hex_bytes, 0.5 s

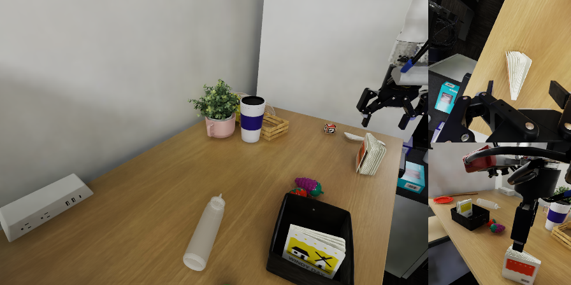R 453 291 504, 1 100 0, -97 1 24, 85. Camera 443, -2 54 84, 100 3 0

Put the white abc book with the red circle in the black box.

7997C78037FE7FB85A072
